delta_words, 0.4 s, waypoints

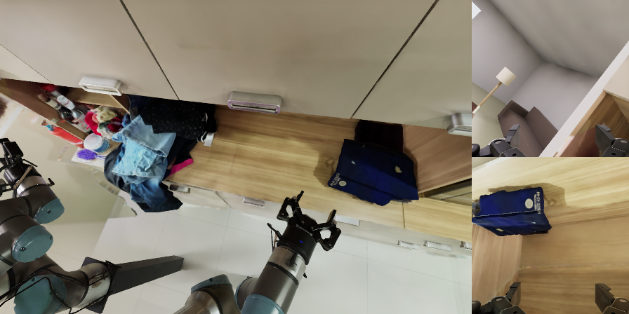R 157 573 99, 54 35 77, -82 0 57, 87. L -875 528 295, -70 -16 70, 61 -64 46, 88. Camera 876, -11 92 39, 99 12 0

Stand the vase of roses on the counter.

R right 0 open 1 L right 42 down 107 away 42 tipnear 24 cw 18 tipleft 23
